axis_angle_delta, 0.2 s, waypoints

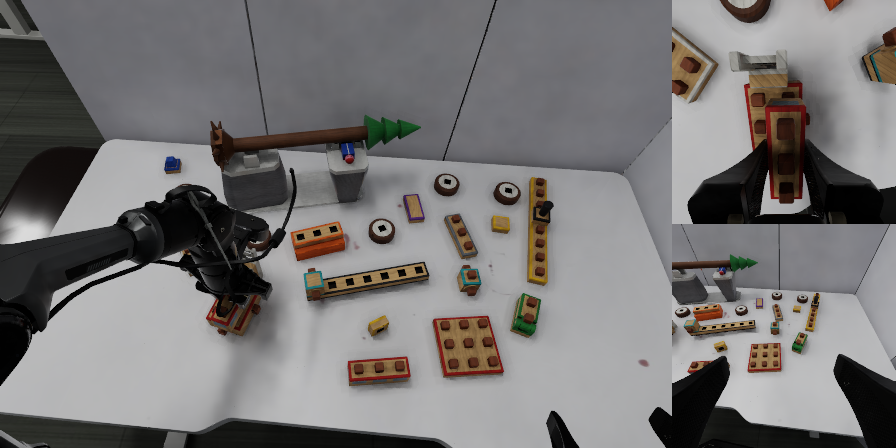R 118 -274 240, 90 13 -42, 13 -99 -2, 100. L 287 187 73, 0 1 -100, -24 -97 -1, 31. Camera 13 -10 697, 57 6 -82, 11 -99 0

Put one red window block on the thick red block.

left position: 0.9 -0.5 0.5; rotation: -0.57 -0.58 0.59 1.8; gripper: 0.0
